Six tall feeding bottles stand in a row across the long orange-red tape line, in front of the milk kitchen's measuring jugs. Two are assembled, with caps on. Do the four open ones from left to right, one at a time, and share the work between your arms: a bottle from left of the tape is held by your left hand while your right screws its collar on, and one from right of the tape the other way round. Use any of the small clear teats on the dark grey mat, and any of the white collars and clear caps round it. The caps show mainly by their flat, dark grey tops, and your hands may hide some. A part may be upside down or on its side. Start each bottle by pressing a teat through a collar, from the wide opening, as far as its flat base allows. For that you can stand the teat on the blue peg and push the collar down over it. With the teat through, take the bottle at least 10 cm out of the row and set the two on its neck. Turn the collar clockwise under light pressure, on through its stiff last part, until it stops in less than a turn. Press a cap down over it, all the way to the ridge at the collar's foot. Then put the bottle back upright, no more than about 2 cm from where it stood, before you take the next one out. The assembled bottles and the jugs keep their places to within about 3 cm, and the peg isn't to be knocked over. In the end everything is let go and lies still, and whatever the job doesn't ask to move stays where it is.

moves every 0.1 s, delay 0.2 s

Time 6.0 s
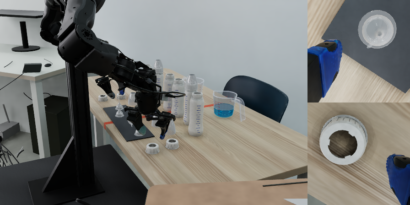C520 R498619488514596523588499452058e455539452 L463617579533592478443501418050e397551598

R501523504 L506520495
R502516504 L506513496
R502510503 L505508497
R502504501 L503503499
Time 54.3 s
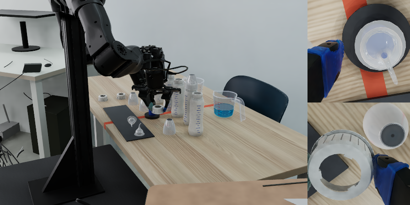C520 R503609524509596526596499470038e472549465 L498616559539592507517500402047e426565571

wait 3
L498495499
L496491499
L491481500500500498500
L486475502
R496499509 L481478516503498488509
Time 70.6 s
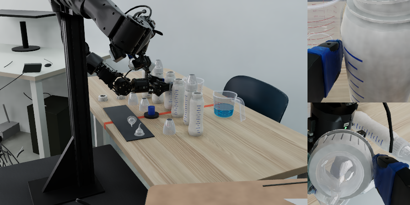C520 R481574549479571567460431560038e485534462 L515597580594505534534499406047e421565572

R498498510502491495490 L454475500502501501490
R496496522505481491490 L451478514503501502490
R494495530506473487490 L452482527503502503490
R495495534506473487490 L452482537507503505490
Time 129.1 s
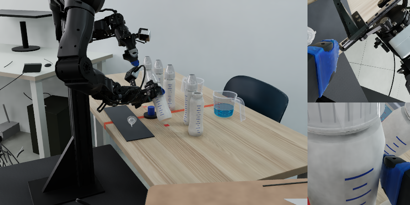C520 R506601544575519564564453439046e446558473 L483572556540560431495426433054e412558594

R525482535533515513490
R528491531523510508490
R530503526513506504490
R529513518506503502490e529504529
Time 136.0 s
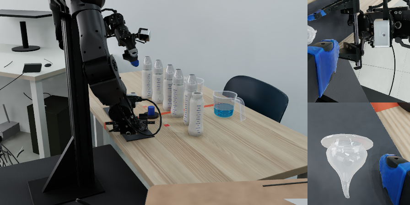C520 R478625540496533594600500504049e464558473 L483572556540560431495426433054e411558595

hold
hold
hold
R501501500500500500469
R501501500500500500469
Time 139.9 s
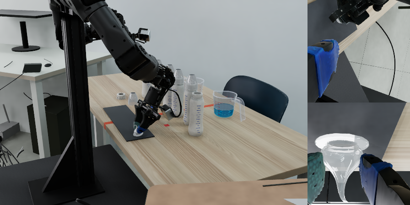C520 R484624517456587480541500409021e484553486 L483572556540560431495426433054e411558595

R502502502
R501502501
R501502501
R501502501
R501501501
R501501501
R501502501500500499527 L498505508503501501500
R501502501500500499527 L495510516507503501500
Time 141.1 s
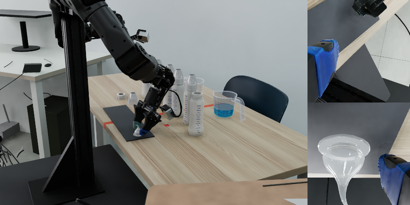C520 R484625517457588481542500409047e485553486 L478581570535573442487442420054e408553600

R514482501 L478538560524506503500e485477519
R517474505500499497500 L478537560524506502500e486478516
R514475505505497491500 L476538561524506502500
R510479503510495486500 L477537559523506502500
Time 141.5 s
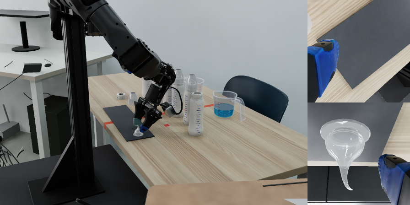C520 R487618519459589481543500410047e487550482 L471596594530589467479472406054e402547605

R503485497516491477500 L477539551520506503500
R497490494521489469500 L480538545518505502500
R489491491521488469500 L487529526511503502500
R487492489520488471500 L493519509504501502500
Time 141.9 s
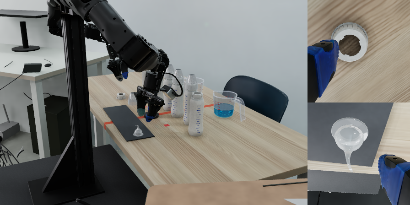C520 R490614520491600498554503416047e484545472 L464608613528595490472498404054e400545607

R488499490516490476500 L499509500e503498503
R488505489512491481500 L501503498e502495505
R490508493507495490500e478498487
R492510492501498497500e482504494 L502498504
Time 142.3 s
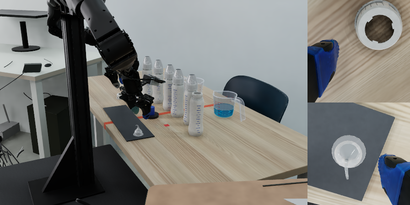C520 R488612519529592528568501427047e474540458 L461614614525597492470499405054e400545607

R499506496 L502499502
R499502500 L502499501
hold
hold
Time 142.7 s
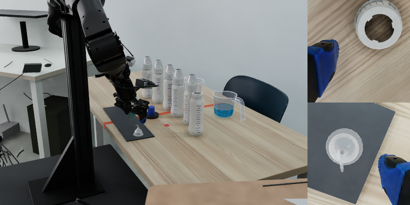C520 R486615517530591528569500427047e470540456 L462614615525596493471500404054e401544607

hold
hold
hold
hold
hold
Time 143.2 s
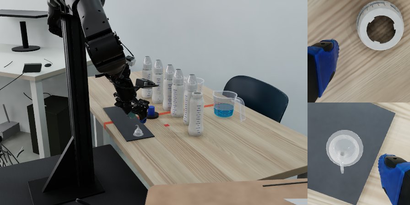C520 R486614517530591528568500427047e470541456 L462614615526596493471500404054e401544607

R499505499 L500505500
R498509499 L499509499
R497516498 L498517498
R497521500 L500524495
R499521501e487514507 L502525495
R500519503e487514507 L505522494
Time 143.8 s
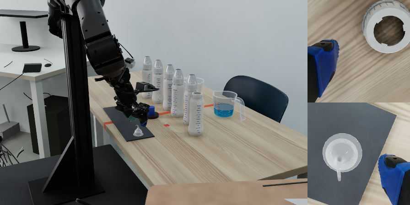C520 R487620517531591528568499427047e468543458 L462619617526596494472502404054e402546607

R501513502 L505515495e511504500
R501509502 L504510495e508501502
R501504501 L502504498
L502501500
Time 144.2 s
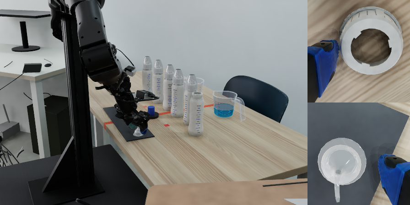C520 R486626518530591528568500427047e465547460 L462626615525596493471500404054e405549605

R502499501 L501501498
L500501498
L500501498
R501499501500500500470 L500501498500501500468
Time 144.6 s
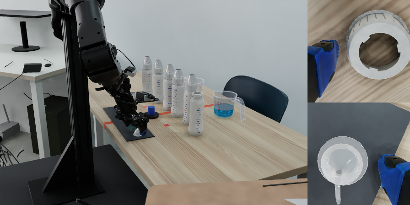C520 R486626518530591528568500427047e465548460 L463626615526596493471501404054e406548605

R501500500500500500470 L500501499500501500468
R500500500500500500483 L500501499500500500480
L499500500500500500484
L499501499500500500484
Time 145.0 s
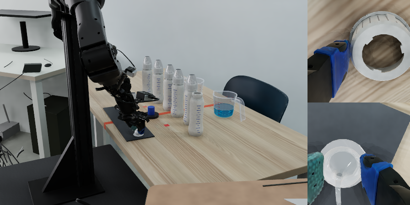C520 R486626518530591528568500427022e465547460 L463626615526596493471501404038e406548606

L499500500500500500484
R500500500500500500506
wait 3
R500493500 L500494500
R500487500 L500487500
R503476511 L502476493
R506470520500501500500 L504467488
R512469543502501499500e502519520 L511463470500502500490
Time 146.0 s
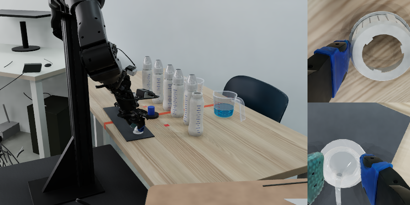C520 R486622519529592526568500427022e466548461 L464621613526596493471501404038e405547606

R514473558502502499500e502532538 L514465458500503500490
R514474569504504499500 L518475450499504499490
R514475569504503499500 L520484448499504499490
R512484560 L518492458499503499490
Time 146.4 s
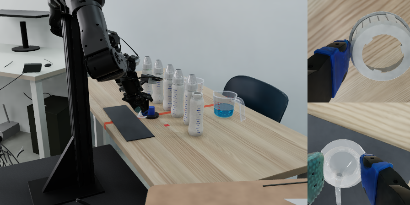C520 R492610541531592525565499424022e469556474 L469608597525597494470502405038e405547606

R511490553e497517551 L516494468498503498490
R506499533e486514534 L508497485
R499506517502502502500 L504498495
R496508503 L502499499
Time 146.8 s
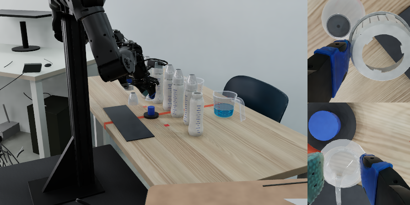C520 R496607558533590528565500424022e470561489 L474607587526596492467501405038e408551603

R499504500
hold
hold
hold
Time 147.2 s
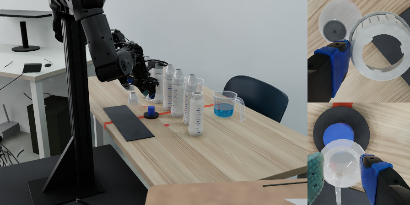C520 R496608558532591527564500424022e469563492 L474606587526596492467501406038e408551603

hold
R500504502 L499498501
R500507503 L498497503
R501513505 L497496504
R502517508e484506514 L496496505
R501517506e482506513 L497497504
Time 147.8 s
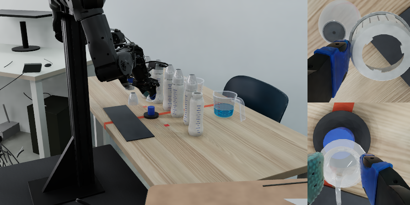C520 R497610560533590527565500424022e467563493 L474606587526596492467501406038e408551603

R498516504 L498499503
R498511501
R499507500
R499503500
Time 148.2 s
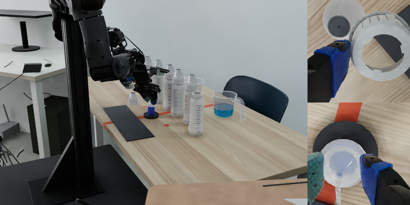C520 R497616561533591527564500423022e464564497 L473605588526596492467501406038e408550604

R498502500
hold
hold
hold
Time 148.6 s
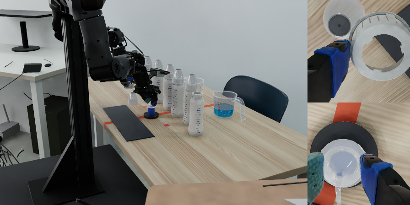C520 R497617561532591527564500423022e463565497 L473605588526596492467501406038e408550604

hold
R499500500500500500527
R500500500500500500527
R500500500500500500516
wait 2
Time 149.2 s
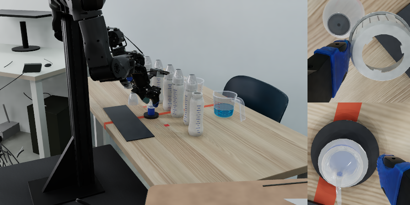C520 R497617561532591527564500423047e463565497 L473605588526596492467501406038e407550604

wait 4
R498495498
R497491497
R494481492501500499500
R494473485501500497500
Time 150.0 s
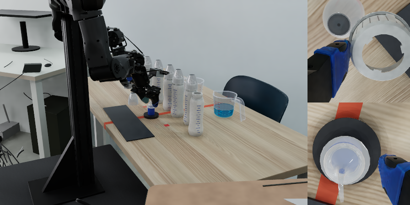C520 R496615562531591527564501423047e462565495 L473605588526596492467501406038e408550604

R501476474506500491509e479499467 L504499491
R510483464511500486509e469495455 L508497483
R519495446515501482505 L518494463
R526501436518501476500 L526492448
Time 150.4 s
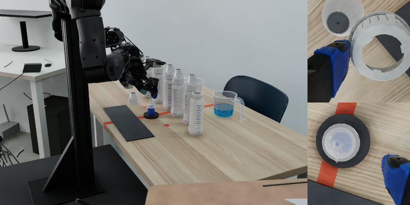C520 R497605555543582538565501424055e457562484 L473605587525597493468501405038e410552602

R528505429516501475500 L533489435498503497490
R524508431515501477500 L535487432498503497490e549514472
R525507434515501477500 L532492440498502498490e545508474
R526508435516501478500 L529496451500502497490
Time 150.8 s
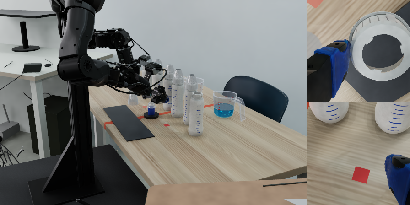C520 R511602531569540560565502424056e449554465 L484603562524597492467500406038e423559593

R527507444514501481500 L519501470
R529506454511502483500 L509505482
R524502476507502488500 L504504494e508496503
R517502493503501495500 L502502499e507494508
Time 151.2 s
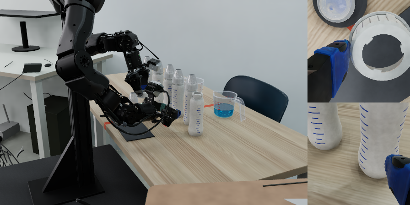C520 R519603511575510565565501424056e450553464 L489603552526596491466500406038e432560587

R507501502 L503499502
R503499503 L504498504
L501499502
hold
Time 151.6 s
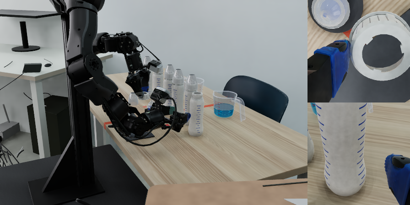C520 R523603509577504564564500423056e454556468 L490603551526596492466501406038e433559588

hold
hold
hold
hold
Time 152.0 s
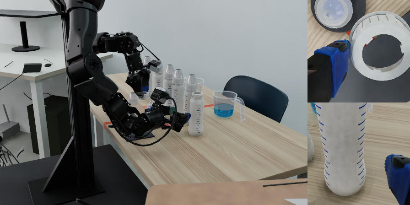C520 R523604509576505564564500423056e455556468 L490603552526596492466501406038e433559588

hold
R503501504500500500512 L504501504
R506501507500500500512 L507502508
R514501515500500500507 L514507517
R519502520 L519510523
R522500523 L516517520e508494506
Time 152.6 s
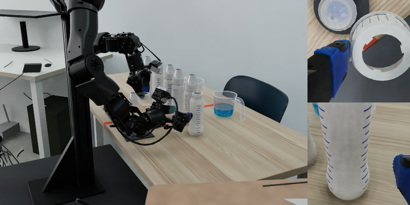C520 R526604513576505565565500424067e457558471 L493606555525596491465501406038e435558589

R522500521 L510522511e506497501
R520500517 L503518506
R517500514 L500513501
R512500509 L499507498
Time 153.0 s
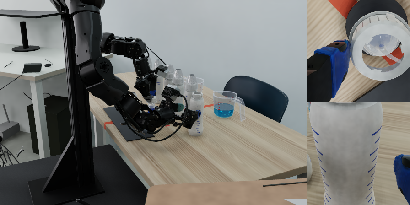C520 R533605520576505564565500424067e461560475 L497612561526596494468503405038e436557590

R507500506 L498503496
R503500503500500500486 L499501497
R501500502500500500486 L499501497
R500500500500500500492 L499501497
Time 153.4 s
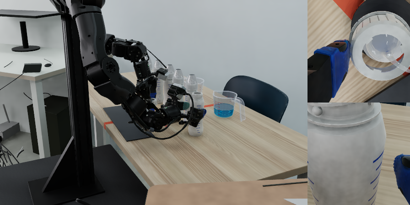C520 R537605523576505564564500423062e464560479 L497613561526596493467502405038e436557590

L499501497
L499501498
hold
R501500500500500500474
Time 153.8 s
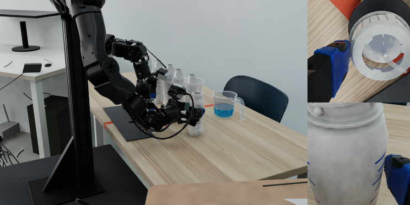C520 R537605523576505564564500424054e464560479 L497614561526596493467502406038e436557589

R501500500500500500474
R500500500500500500482
R500500500500500500482
R500500500500500500482
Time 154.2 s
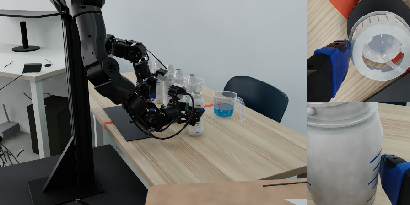C520 R537605523576505564564500423047e464560479 L497614560526596493467502406038e436558589

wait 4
L500501499
hold
L499504498
L499506498
L499506499
L499506500
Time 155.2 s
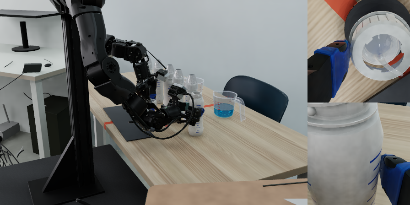C520 R537605523576505564564500423047e464560479 L497615560526596492467501406038e436558589

L499507500
L498506500
L497507499
L496509499
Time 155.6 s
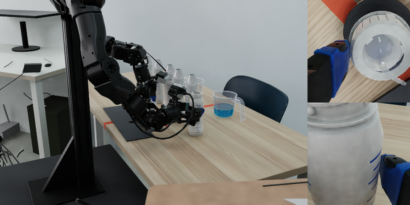C520 R537605523576505564564500423047e464560479 L497617560527596492467502406038e436558588

L494510500
L495506500
L497505500
L497504500
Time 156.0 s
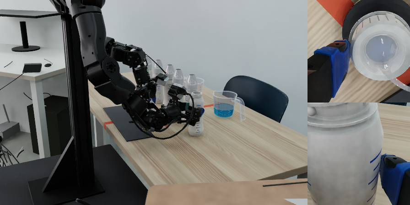C520 R537605523576505564564500423047e464560479 L497619560528596492467502406038e436558588

L497503500
L497502500
L497502500
L497502500
L497503500
L497502500
L497502500
R499496499 L498500500
R498493499 L499498500
R491484491 L501493500
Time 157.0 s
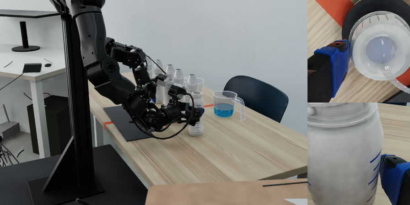C520 R536605524576505565565500424047e462560476 L497619560528596492467502406038e436559588

R486475481 L503487500
R475474479496500497490 L505480500
R467478481492498495490 L508475500499499498490
R460487495483495491490 L502470500493492498490
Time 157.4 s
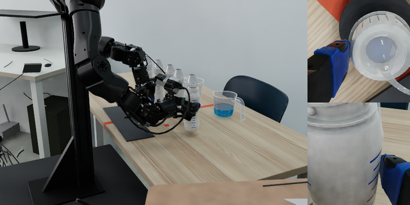C520 R529596519576505565565496424047e456556468 L495615558524597492465501406038e435558589

R457494507475493488490 L497467500488486498490
R454498519471492485490 L485468499479475499490
R452501524468490484490 L474472496471467500490
R453502526468490484490 L469475495469466501490
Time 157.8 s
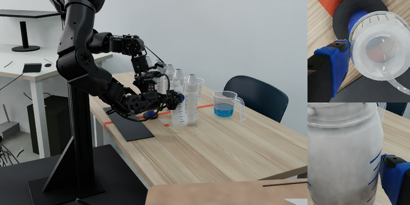C520 R515594521573514567566462436047e449550460 L494604556529593480484484403038e429559590

R455501525469491484490 L466479495470467502490
R467500519479493489490e484499501 L467479494469466501490
R478498512489496494490e482501504 L466479493469466502490
R493499503495501498490 L467482490470468503490
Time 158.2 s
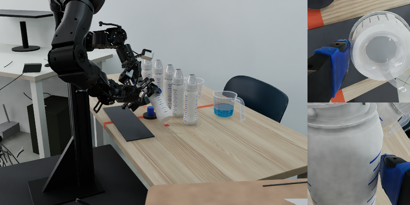C520 R498596531568528568560426470047e446547458 L484592554546579459528443423038e409561586

R498499501 L469484488471470503490e444487442
L479491489480480503490e465489450
L489497490489488502490
Re493500502 L498498496495495500490
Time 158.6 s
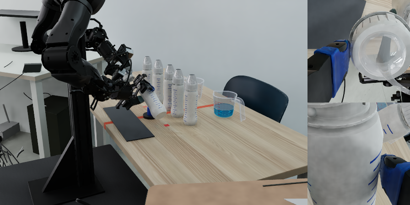C520 R496596532569530566559424473047e442547459 L473586551561565454553424463038e390558573

Re493500502 L501498501
L502498503
L502498503
L502498503
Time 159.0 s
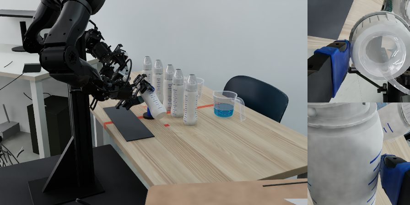C520 R496596531569530566559424473047e441547459 L472586549562563453554422468038e387557566

L502498503
L502498502
L502499502
hold
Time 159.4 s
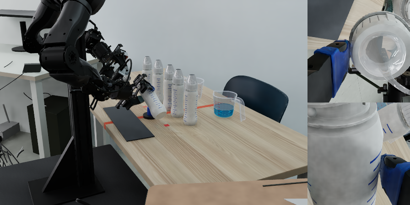C520 R496596531569530566559424473047e441547459 L472586550563563454554422468038e387557566

hold
L505497498
L510495496
L519491492
L526489489
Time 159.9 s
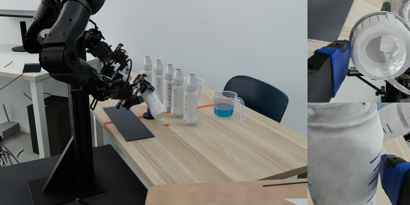C520 R496596531569530566559424473047e441547459 L475585549563563455555423469038e391559566

L528490487
L526494487e527510488
L520502485e519506484
L516507483
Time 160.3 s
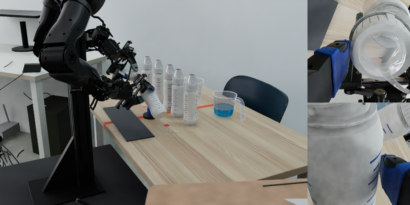C520 R496596531569530566559424473047e441547459 L484583545563563455554422468038e398562564

L510508485
L508507490
L505505494
L503503496
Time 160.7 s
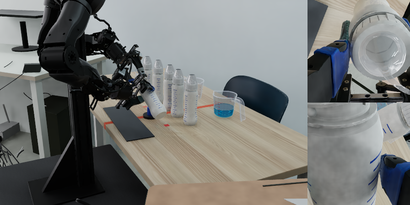C520 R496596531569530566559424473047e441547459 L488586540563562454554422469038e402563561

L502502498506506493490
R499499501 L501502499511512486490
R497499503 L500503500518520476490
R497500503 L499504501523526469490
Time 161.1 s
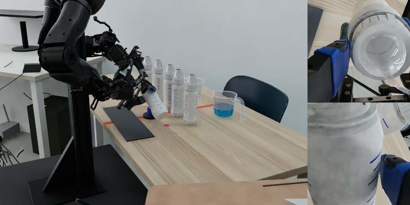C520 R497595531570529565558423472047e441547459 L489586539567557452537418455038e402563565

R498503500 L498505503525528468490e499497546
R498502500 L498505503526529468490e505496545
R498501500 L499504504526529467490
L500504504525528467490
